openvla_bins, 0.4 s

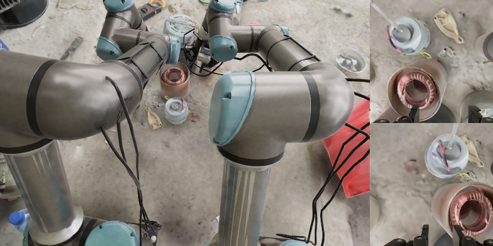R 44 -214 1055, -22 42 88, -95 -30 -9, 34. L -122 -235 1028, 20 31 93, -97 -7 23, 64. Camera 1034, 2 -45 -89

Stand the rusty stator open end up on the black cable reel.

129 128 128 128 128 128 98 128 128 128 128 128 128 185
